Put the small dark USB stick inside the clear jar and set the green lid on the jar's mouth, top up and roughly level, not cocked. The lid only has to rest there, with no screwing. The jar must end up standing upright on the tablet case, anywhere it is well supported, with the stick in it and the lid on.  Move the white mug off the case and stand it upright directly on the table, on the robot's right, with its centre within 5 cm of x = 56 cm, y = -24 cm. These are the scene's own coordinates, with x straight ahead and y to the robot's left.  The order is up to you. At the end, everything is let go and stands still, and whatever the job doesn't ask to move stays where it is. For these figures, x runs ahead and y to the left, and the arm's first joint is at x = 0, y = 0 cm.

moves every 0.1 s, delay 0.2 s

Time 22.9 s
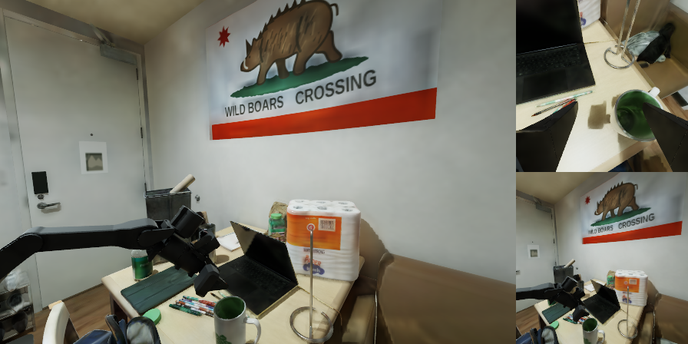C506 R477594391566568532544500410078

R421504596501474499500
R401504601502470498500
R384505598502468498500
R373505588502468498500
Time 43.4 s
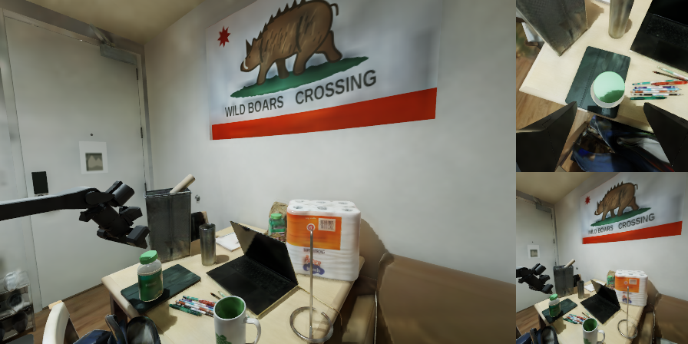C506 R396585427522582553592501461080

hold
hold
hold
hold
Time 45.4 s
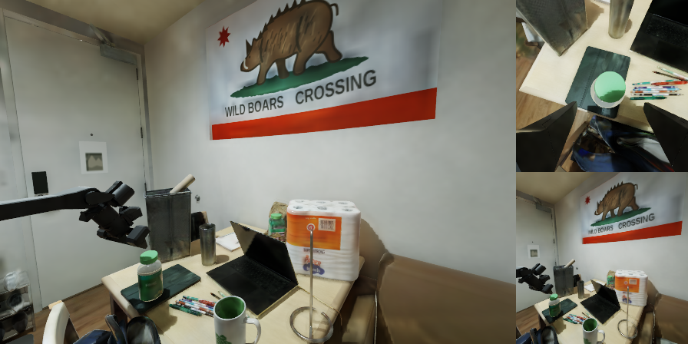C506 R396585427522582553592501461080

hold
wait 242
R503508507
R511528523502500499500
R517545534503500498500
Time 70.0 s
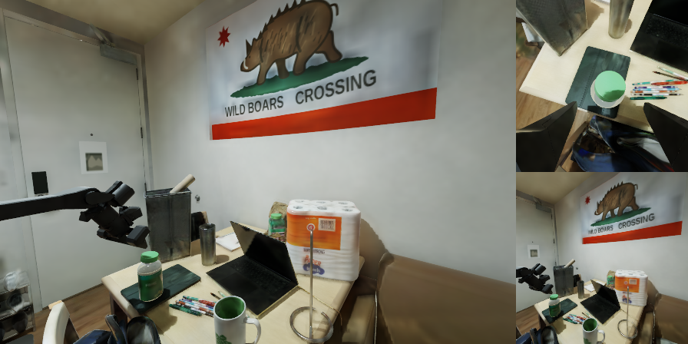C506 R396585427522582553592501461080

R514541528503500498500
R507521513
R501503502
hold
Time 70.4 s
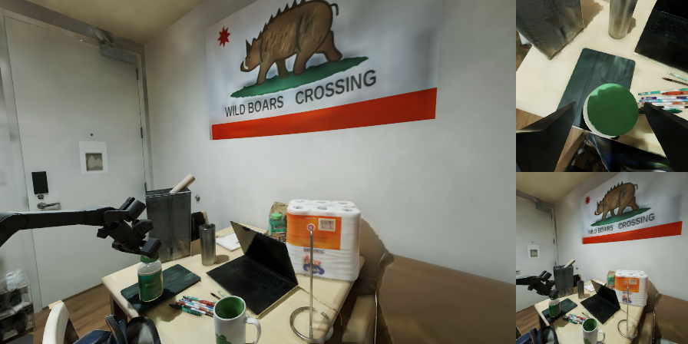C506 R401601437524579556592501460080

hold
hold
hold
hold
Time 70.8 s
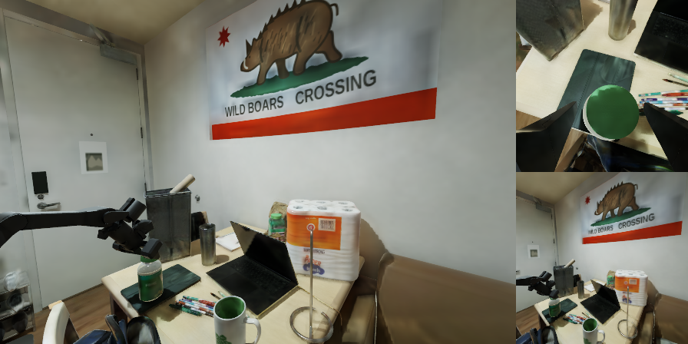C506 R401600437524579556592501460080

hold
hold
hold
hold
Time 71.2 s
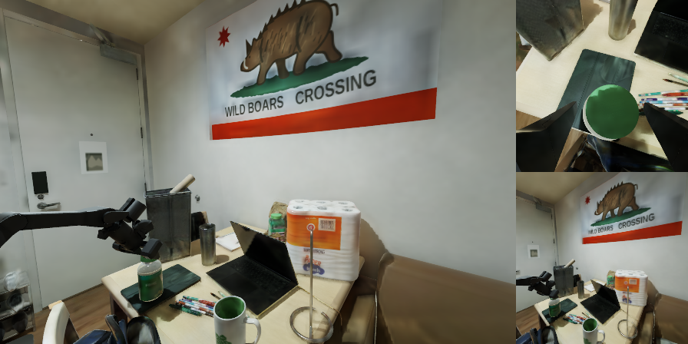C506 R401600437524579556592501460080

hold
hold
hold
R500500501500500500488
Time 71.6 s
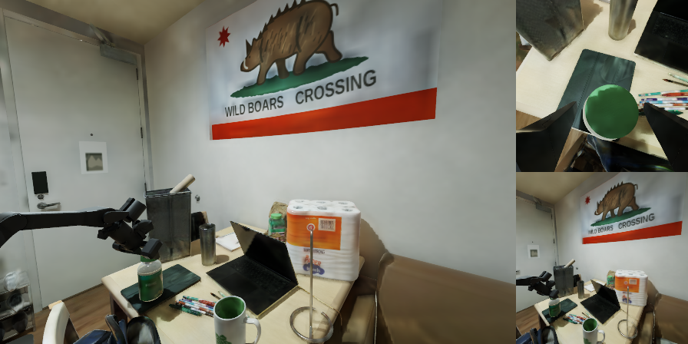C506 R401600437524579556592501460080

R500500500500500500488
R500500500500500500481
R500501500500500500486
R500500500500500500492
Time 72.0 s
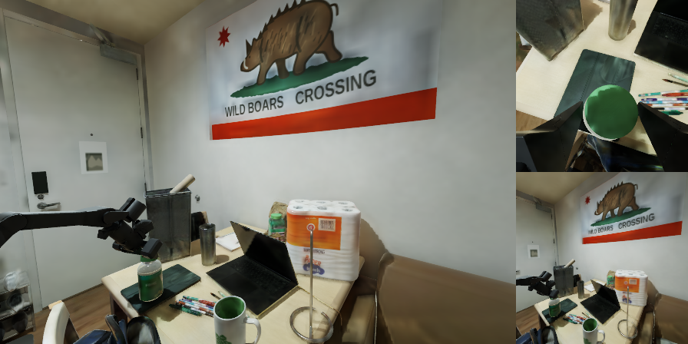C506 R401600437524579556592501460059

R500501500500500500495
R500500500500500500495
R500501500500500500495
R500500500500500500505
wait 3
R500500500504500499500
R499499500509500499500
R500501499511500499500
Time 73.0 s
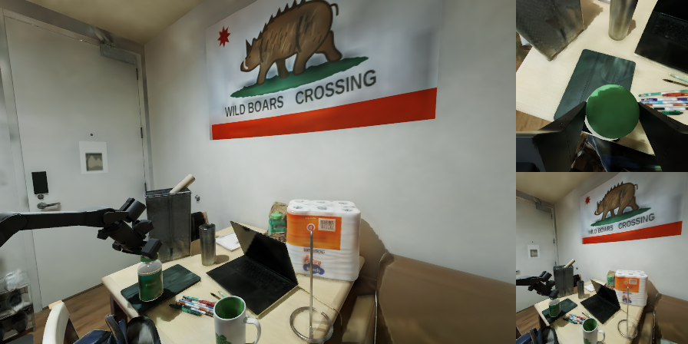C506 R400600437524579557592501461057

R500501499511500498500
R500502500507500499500
R500504500
R500504500
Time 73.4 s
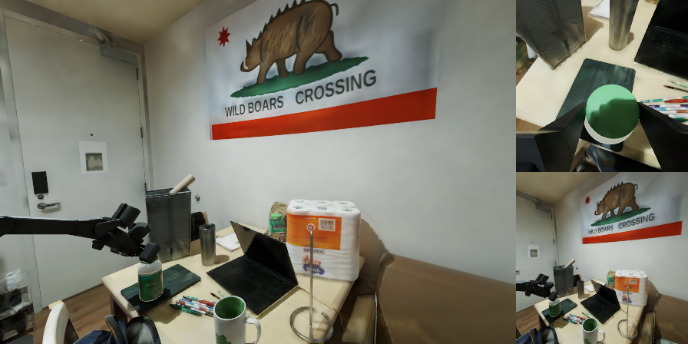C506 R401601437526569568592504461057

R500504500
R499502500
R500503500
R500504500
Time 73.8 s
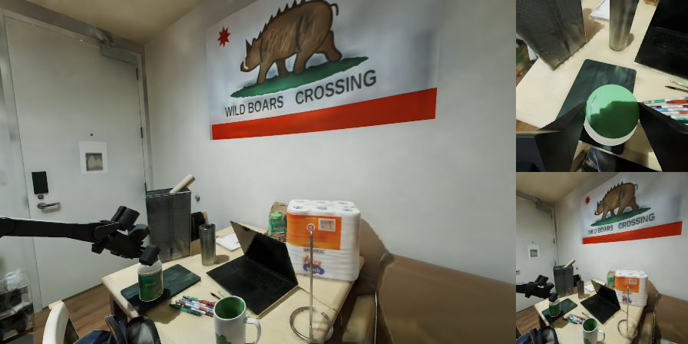C506 R401602437526569568592504461057

R500504500
R500503500
R500504500
R500505500
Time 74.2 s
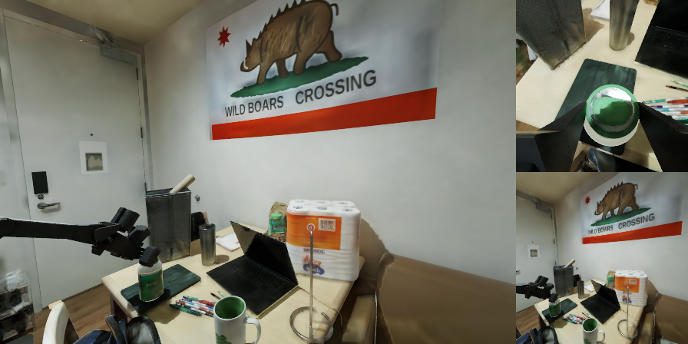C506 R401603437526569568592504461057

R500503499
R500500500
R500500500
hold
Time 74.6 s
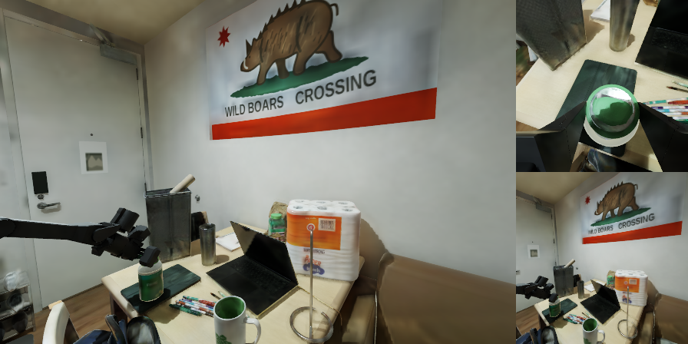C506 R401603437526568568592504461057

R500502499
hold
R499501500500500500523
R499502500500500500523
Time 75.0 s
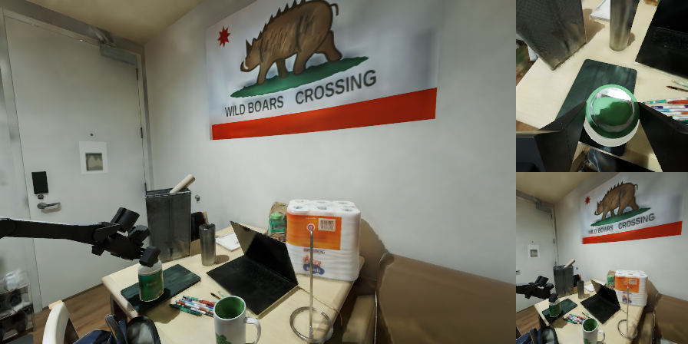C506 R401603437526568568592504461057

R500501500500500500513
R501498500
R499488497
R497478493
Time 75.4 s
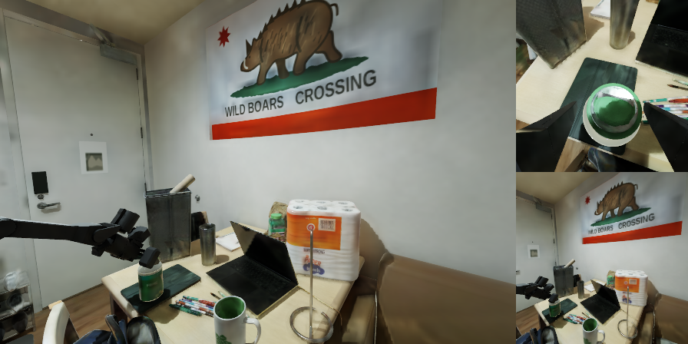C506 R400604437526569568592504461080

R494468484500499498500
R491465476500498497500
R492470477499497497500
R494477482499498498500
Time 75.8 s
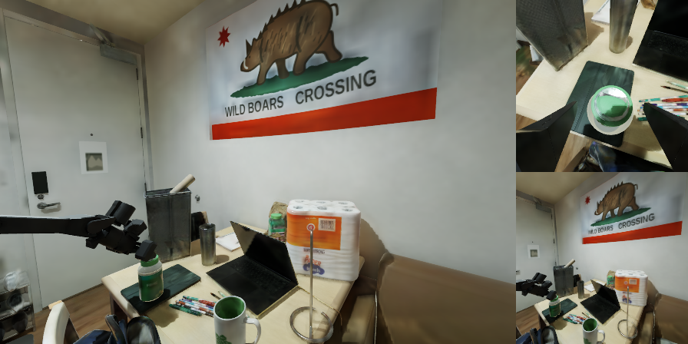C506 R399594433526568568592503461080

R497488491
R499496497
hold
hold
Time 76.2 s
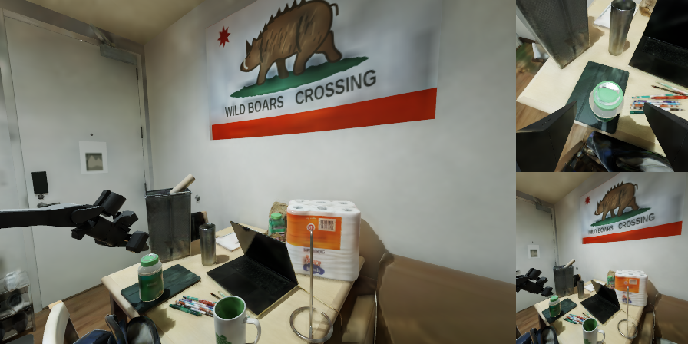C506 R397586427526568568593501464080

hold
hold
hold
hold
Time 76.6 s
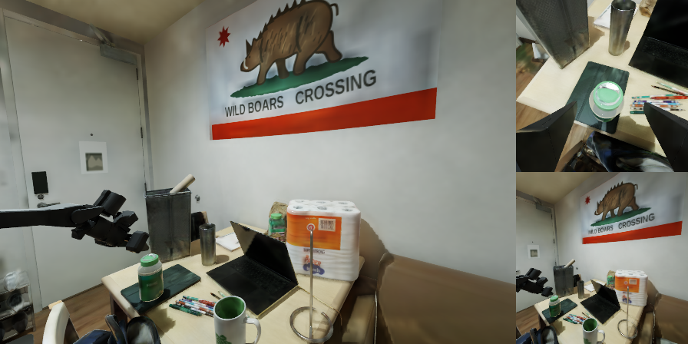C506 R397586427526568568593501464080

hold
hold
hold
hold
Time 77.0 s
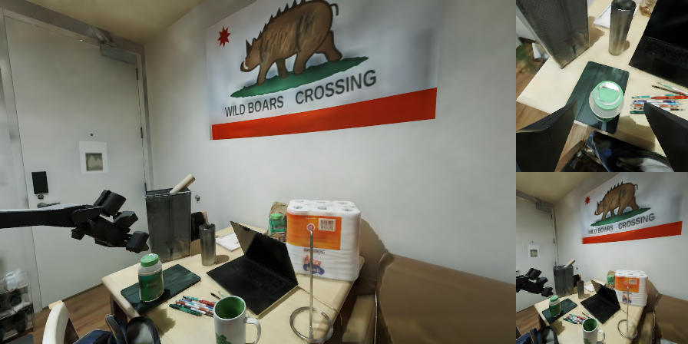C506 R397586427526568568593501464080

hold
hold
hold
hold
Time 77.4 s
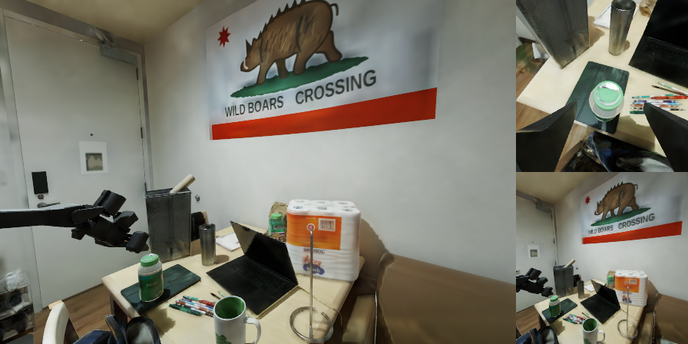C506 R397586427526568568593501464080

done
